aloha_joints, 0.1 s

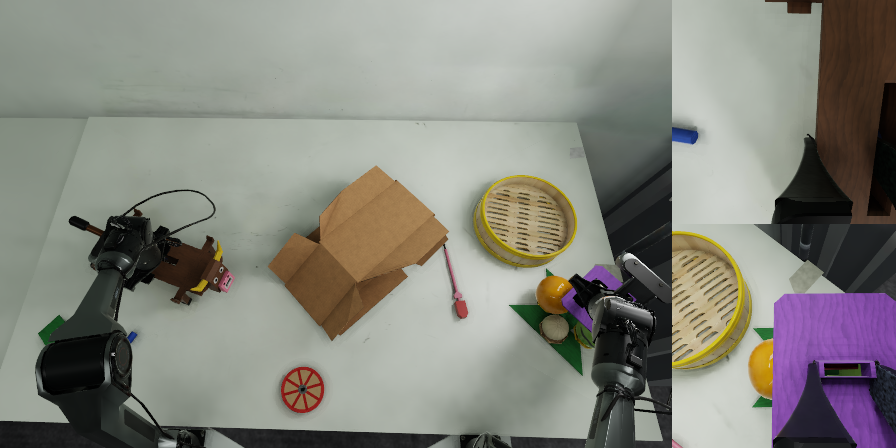R joints -29 77 -55 -17 43 29, 269 -499 174, 35 -42 -83, -76 -65 0, 39. L joints 10 106 -75 13 58 -67, 360 407 67, 4 22 -97, 94 -33 -3, 41. Camera 62 -21 943, 42 2 -91, 2 -100 -2
[0.181, 1.850, -1.310, 0.234, 1.017, -1.174, 0.41, -0.508, 1.336, -0.964, -0.293, 0.747, 0.514, 0.39]

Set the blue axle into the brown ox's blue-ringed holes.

[0.172, 1.835, -1.292, 0.250, 0.982, -1.196, 0.00, -0.509, 1.336, -0.965, -0.291, 0.749, 0.513, 0.00]
